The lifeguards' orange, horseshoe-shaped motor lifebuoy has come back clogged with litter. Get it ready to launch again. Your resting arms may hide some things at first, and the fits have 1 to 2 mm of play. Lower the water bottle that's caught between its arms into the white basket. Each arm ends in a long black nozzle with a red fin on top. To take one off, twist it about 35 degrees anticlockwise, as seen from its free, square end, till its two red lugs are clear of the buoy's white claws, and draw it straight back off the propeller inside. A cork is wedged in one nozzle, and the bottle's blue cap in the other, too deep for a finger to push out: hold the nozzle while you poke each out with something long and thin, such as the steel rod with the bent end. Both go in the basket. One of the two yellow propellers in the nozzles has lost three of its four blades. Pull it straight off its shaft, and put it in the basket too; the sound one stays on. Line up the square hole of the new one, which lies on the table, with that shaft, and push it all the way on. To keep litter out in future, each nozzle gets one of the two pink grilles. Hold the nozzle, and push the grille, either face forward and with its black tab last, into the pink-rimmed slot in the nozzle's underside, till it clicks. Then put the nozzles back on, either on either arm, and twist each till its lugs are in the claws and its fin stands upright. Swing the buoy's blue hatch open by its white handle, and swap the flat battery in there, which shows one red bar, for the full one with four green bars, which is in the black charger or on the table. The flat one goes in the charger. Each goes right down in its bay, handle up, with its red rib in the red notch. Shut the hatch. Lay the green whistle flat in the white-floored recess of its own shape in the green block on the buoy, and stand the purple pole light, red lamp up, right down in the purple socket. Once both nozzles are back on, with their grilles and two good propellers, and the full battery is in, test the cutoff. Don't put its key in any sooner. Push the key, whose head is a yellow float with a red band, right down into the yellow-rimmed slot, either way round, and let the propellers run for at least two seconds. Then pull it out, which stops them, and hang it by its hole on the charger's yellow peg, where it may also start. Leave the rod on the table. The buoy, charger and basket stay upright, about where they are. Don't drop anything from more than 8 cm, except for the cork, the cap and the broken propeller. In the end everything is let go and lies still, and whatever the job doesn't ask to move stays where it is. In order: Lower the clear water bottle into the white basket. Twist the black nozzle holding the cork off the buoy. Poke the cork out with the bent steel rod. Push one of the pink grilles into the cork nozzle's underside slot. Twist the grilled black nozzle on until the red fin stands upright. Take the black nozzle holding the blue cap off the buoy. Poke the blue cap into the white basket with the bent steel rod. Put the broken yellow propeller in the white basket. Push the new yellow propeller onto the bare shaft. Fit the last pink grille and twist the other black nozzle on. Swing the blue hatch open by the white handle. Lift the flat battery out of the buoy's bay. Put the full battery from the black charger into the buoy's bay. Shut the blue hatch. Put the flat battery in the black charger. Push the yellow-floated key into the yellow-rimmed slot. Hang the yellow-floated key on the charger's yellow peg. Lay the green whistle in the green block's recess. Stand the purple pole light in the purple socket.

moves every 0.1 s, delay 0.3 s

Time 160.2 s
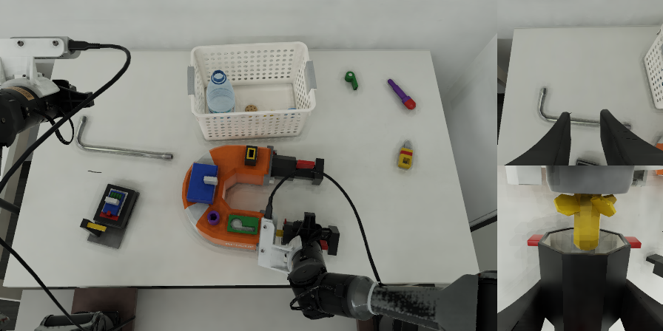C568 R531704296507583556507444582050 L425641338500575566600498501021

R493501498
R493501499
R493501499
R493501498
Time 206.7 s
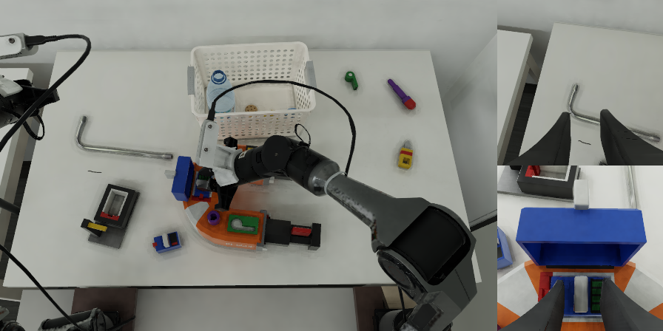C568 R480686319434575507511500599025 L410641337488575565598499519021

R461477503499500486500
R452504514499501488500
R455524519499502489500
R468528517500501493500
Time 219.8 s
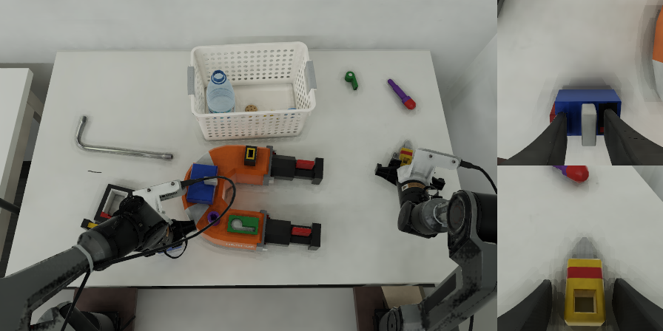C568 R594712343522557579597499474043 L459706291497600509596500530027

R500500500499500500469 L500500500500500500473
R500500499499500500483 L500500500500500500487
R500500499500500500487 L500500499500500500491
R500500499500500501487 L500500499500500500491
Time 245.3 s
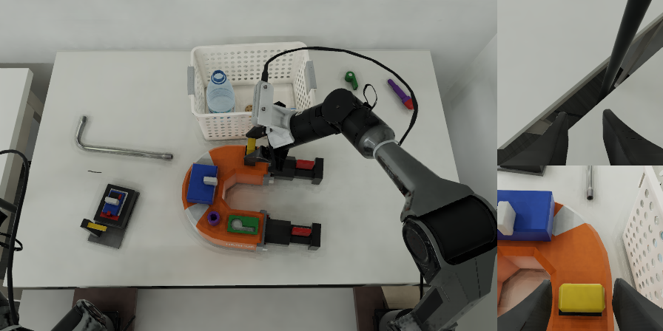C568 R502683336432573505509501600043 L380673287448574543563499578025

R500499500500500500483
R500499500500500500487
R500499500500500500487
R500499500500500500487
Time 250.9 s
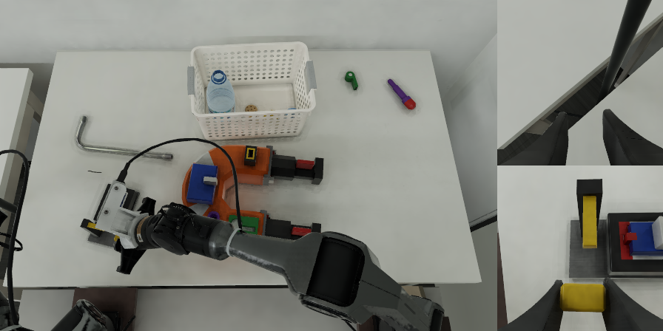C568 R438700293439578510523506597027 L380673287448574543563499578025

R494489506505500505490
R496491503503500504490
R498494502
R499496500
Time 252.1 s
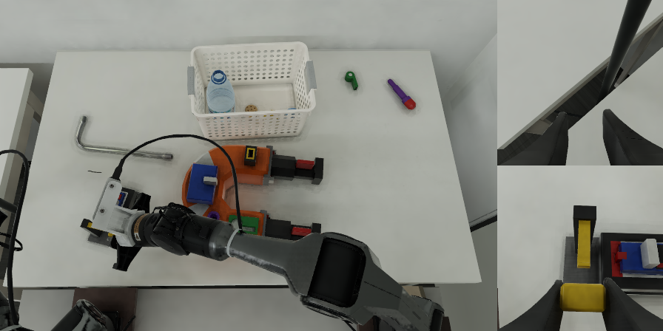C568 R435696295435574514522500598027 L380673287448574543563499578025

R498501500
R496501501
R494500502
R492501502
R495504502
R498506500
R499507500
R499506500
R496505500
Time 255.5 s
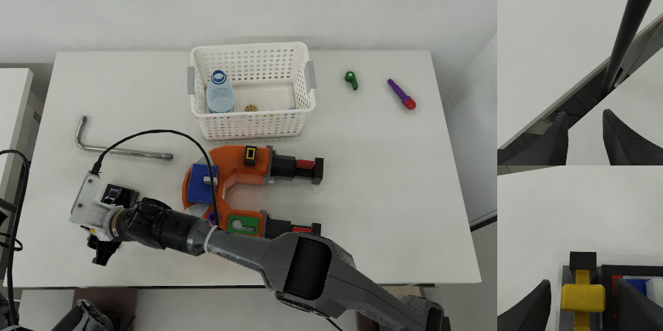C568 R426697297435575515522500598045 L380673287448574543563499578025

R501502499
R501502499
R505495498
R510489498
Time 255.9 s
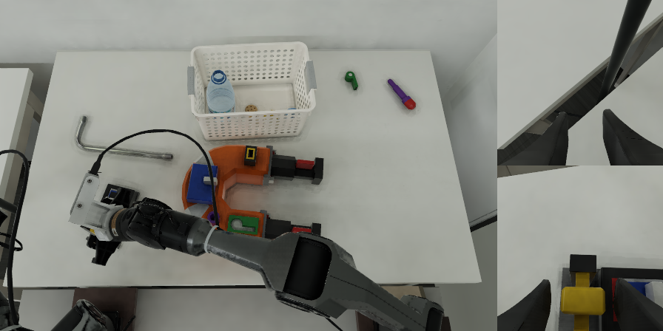C568 R425697297435574515522500598045 L380673287448574543563499578025

R508488498
R503487499
R500490500
R501493500
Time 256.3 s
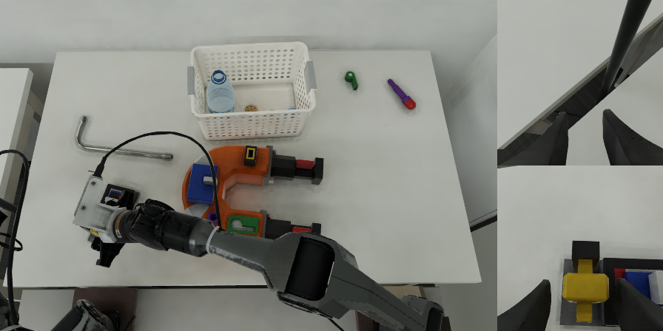C568 R428697296436575514521500598045 L380673287448574543563499578025

R501493500
R500494500
R500496500
hold
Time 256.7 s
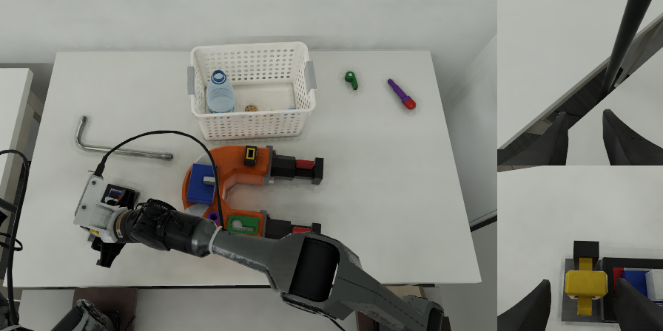C568 R428696296435575514521500598045 L380673287448574543563499578025

hold
hold
hold
R511488498
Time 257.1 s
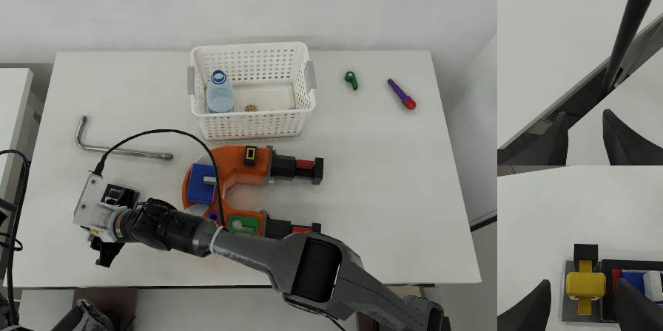C568 R428695296435574514521500598045 L380673287448574543563499578025

R522476496501501501500
R537458497503503504500
R546445499505505507500
R552443504506506508500
R555446509507507509500
R559454515507509509500
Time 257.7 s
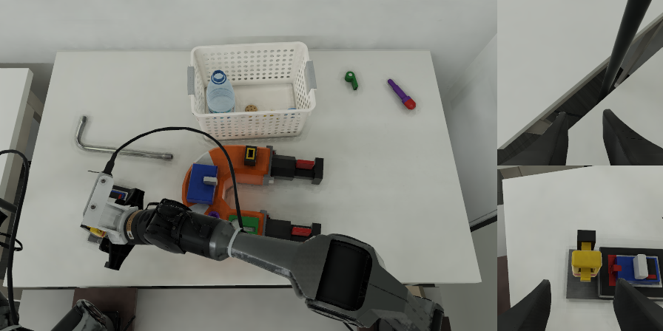C568 R438682294432572517523499597045 L380673287448574543563499578025

R562461519507510509500
R564468525507512509479
R565474529508514509479
R565481533508515508489
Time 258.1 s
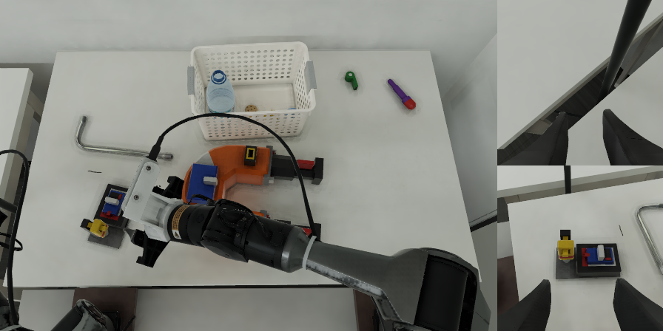C568 R458661296426561528532496595045 L380673287448574543563499578025

R565485535508516508500
R566493539508518506500
R566498543507520505500
R566505547506521504500
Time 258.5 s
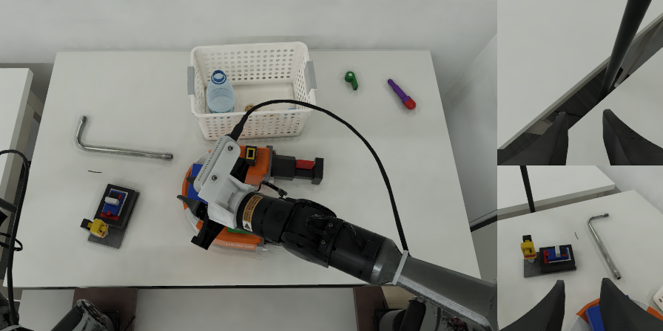C568 R483649304425548545548492588024 L380673287448574543563499578025

R565510549505522502500
R563517551504523500500
R562521553502523499500
R561528555500523498500
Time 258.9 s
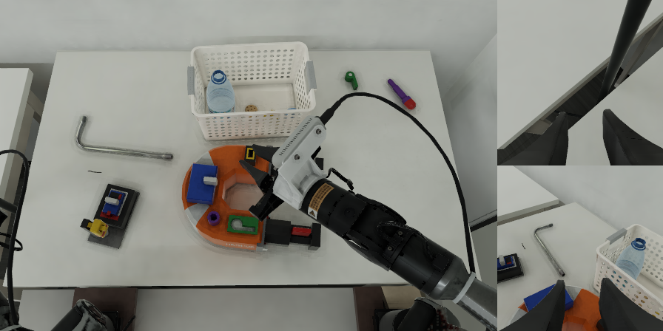C568 R508644317435537567569491572024 L380673287448574543563499578025

R560532557498522497500
R556538558496520497500
R552545558493519496500
R545549554491515497500
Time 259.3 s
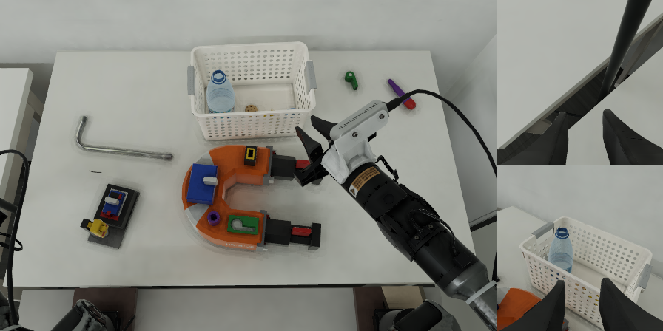C568 R531647332456532584586490550024 L380673287448574543563499578025

R540549550491513497500
R536548549491511498500
R535546550492509499500
R530544546493507500500
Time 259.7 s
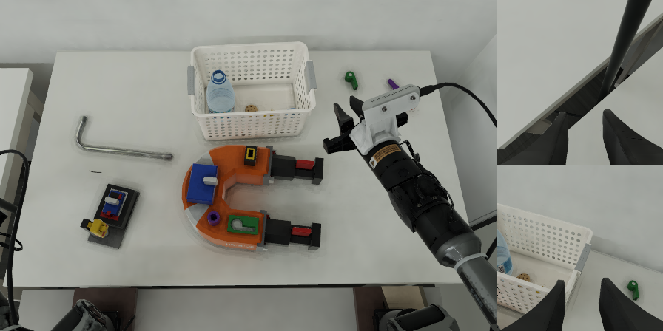C568 R548657347474538589594490532024 L380673287448574543563499578025

R525543541493506500500
R522544539493504500500
R521546538493504501500
R521548538493504501500
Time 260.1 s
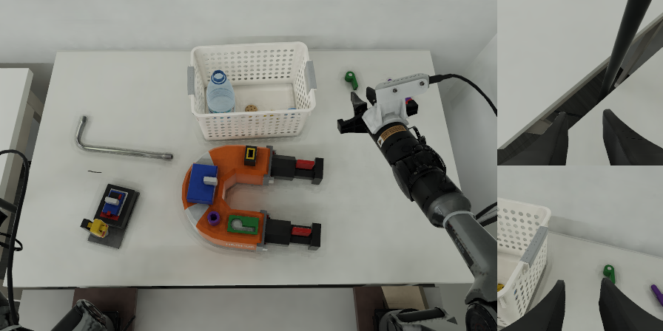C568 R558668360483544588597491523024 L380673287448574543563499578025

R520549537493503502500
R517550536494502502500
R515551534494501503500
R513552533495500502500
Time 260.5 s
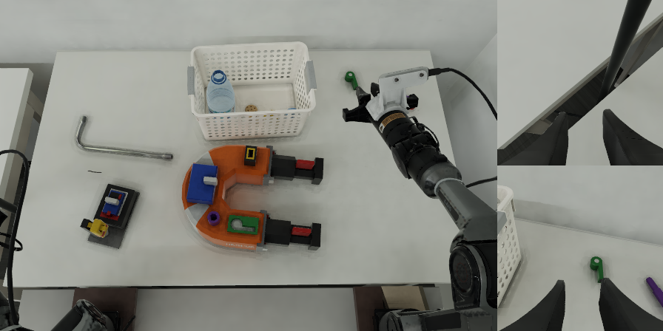C568 R565680370487549586598493519024 L380673287448574543563499578025

R512553533495500503500
R510548529496500503500
R509543525496500503500
R507532518497500502500
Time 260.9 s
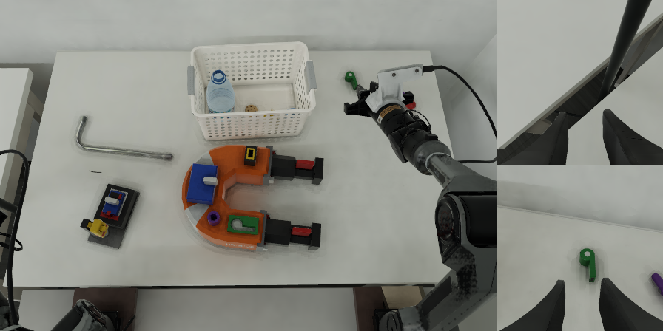C568 R569694380487553584598496518024 L380673287448574543563499578025

R506524514
R505516509
R504512506
R504510504
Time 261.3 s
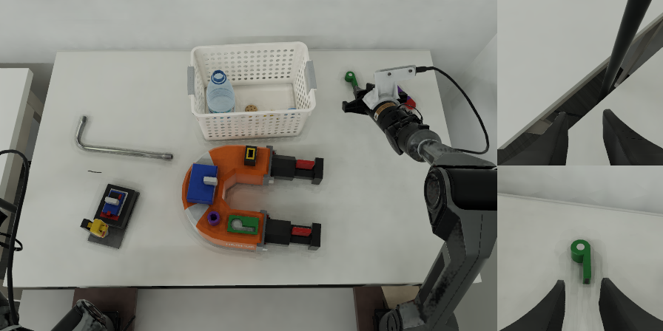C568 R570703386486555582598499518024 L380673287448574543563499578025

R504510503
R504510503
R504510503
R503508502
R501504502
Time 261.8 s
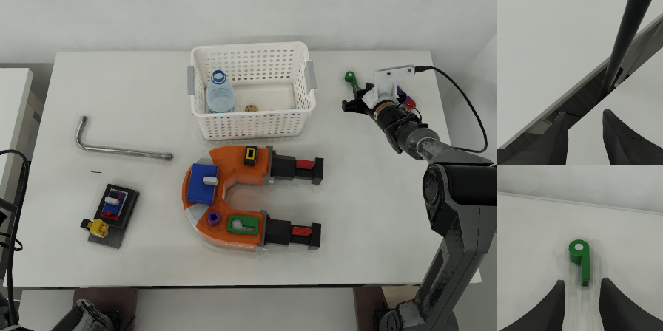C568 R570704386485555582598499518024 L380673287448574543563499578025

hold
hold
hold
hold
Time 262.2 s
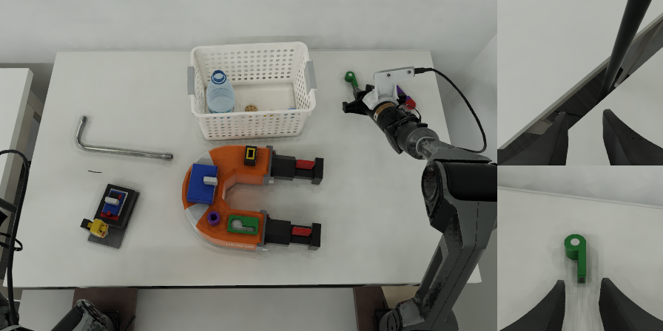C568 R571706387486556582598499518024 L380673287448574543563499578025

hold
R499503504
R499505508
R497509513
R496511516
R495511515
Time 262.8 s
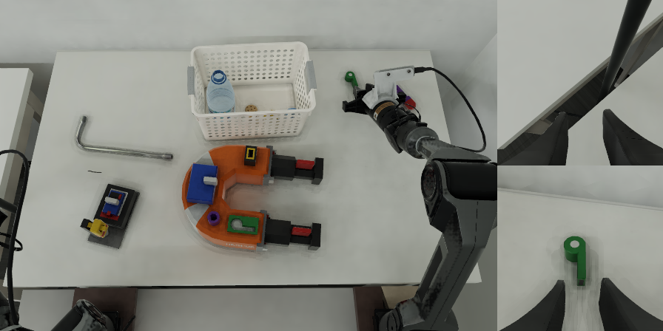C568 R571707388486556582598499518024 L380673287448574543563499578025

R494510513
R495507509
R495505505
R496502502
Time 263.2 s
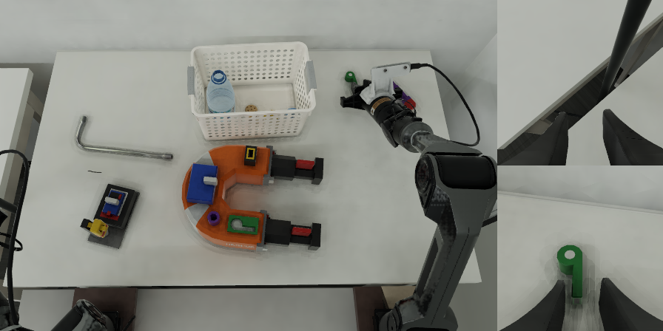C568 R571711394485555582598499518024 L380673287448574543563499578025

R496500500
R496500499
R497499499
R496499499
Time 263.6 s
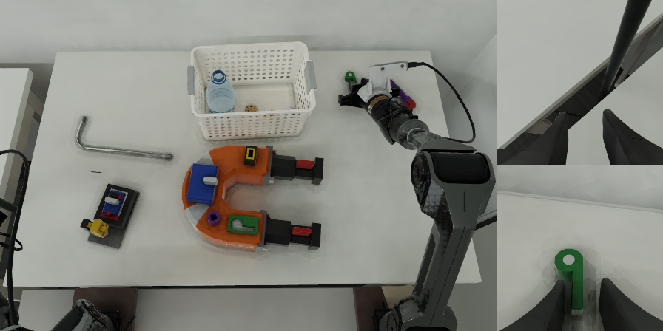C568 R571712395485555582598500518024 L380673287448574543563499578025

R497499500
R498498500
R500497500
R500498500
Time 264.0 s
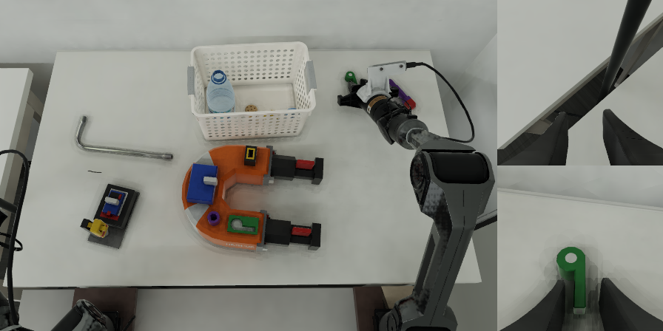C568 R570713395485556581598500518024 L380673287448574543563499578025

R500498500
R500498500
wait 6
R500500500500499500476
R500500500500499500476
R500500500500500500491
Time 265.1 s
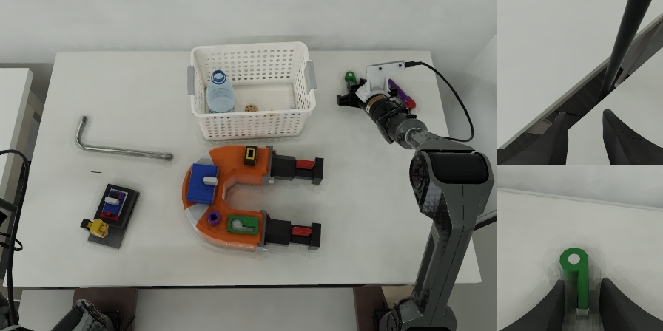C568 R570712395486556581598499518024 L380673287448574543563499578025

R501500500500500499494
R501500500500500499494
R501500500500500500494
hold
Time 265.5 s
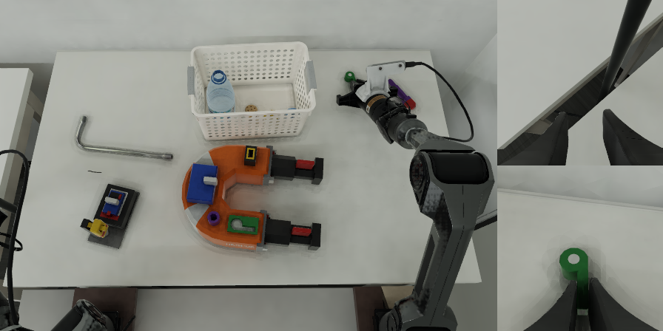C568 R569712395485556581598500518007 L380673287448574543563499578025

hold
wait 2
R501493500 L505498504500504500511
R501486500 L509497507500507501511
R500474495499501501494 L523493516500517502505
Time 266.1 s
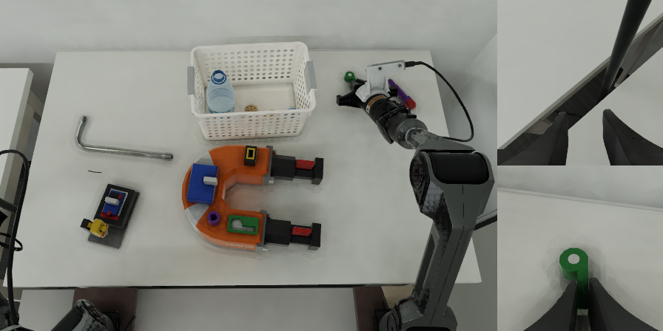C568 R569712395485556581598499518007 L380673287448574543563499578025

R500465490499503502494 L535490524500525503500
R499465477498507506494 L547485530501533505500
R497472466496510508494 L554481532502537506500
R495480459494511510494 L558480529502539507500
